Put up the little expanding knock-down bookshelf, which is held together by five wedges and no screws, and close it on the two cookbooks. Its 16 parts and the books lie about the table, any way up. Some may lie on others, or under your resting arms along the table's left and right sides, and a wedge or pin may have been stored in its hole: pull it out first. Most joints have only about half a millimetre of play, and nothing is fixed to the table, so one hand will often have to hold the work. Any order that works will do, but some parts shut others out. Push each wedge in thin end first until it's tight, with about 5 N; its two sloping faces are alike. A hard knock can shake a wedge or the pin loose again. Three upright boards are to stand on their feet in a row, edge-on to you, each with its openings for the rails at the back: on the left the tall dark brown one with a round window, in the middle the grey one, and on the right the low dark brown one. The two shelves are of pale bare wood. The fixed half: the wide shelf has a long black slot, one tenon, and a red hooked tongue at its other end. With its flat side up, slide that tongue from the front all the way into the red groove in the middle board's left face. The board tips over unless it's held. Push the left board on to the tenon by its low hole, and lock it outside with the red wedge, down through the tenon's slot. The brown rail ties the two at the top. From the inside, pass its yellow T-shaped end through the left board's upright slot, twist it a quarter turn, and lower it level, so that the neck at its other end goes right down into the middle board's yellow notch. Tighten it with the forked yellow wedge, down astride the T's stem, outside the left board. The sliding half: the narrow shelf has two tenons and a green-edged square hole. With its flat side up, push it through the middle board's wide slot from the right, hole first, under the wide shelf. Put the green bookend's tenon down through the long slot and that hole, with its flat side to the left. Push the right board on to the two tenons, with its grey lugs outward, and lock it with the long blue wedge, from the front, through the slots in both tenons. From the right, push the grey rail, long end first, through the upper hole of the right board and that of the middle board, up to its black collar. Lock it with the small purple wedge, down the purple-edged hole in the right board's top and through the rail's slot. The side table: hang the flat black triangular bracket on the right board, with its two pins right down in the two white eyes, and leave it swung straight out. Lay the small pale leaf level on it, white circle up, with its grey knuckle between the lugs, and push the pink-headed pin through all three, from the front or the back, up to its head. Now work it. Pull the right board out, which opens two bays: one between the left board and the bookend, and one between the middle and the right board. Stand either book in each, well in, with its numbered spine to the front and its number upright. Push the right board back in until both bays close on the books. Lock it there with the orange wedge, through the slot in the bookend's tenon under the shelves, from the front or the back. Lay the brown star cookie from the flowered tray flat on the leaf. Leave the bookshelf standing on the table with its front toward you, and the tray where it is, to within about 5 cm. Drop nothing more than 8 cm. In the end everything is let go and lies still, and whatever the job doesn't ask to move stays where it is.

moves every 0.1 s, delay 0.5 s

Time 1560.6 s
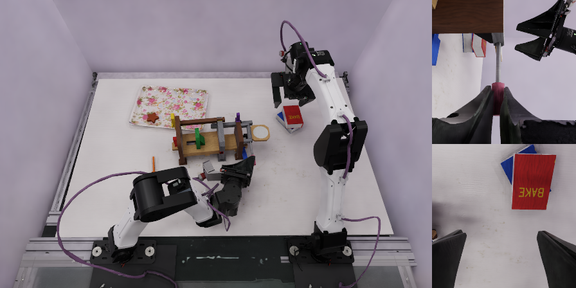C559 R564700413497593535600500509079 L530709365520500598501400500013

R466498483499505497500 L512499491500503497490
R466499484501505497500 L512499491500504497490
R466497486502505497500 L512499491500505497490
R464495487505505498500 L512499492500505497490
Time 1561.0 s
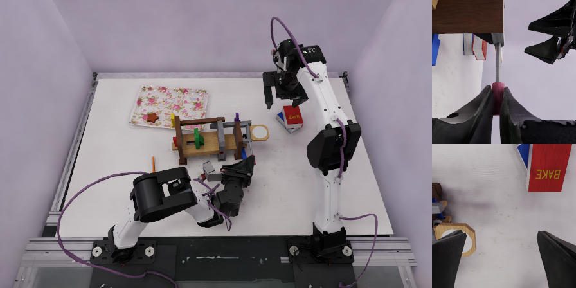C559 R555693407499594533600498507079 L529709366517501598501400501013

R462493488506505500500 L512499492500505497490
R462497488507505500500 L511499492500505497490
R475498494506505500500 L510499493500506497490
R475497495507505501500 L509499494500505498490
